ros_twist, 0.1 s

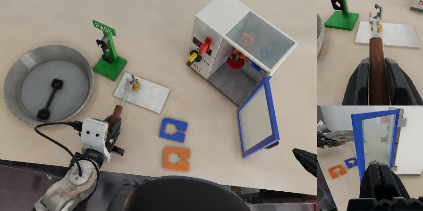R 218 -216 159, 51 86 -10, 86 -51 -1, 0. L 245 176 48, 91 -11 -40, -11 -99 1, 18. Camera 72 32 681, 34 7 -94, 19 -98 0

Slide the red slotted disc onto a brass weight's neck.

right_twist: {linear: {x: 0.000, y: 0.000, z: 0.000}, angular: {x: 0.00, y: 0.00, z: 0.00}}
right_gripper: {position: 0.000}
left_twist: {linear: {x: -0.004, y: -0.002, z: 0.004}, angular: {x: 0.03, y: -0.05, z: 0.09}}
left_gripper: {position: 0.000}
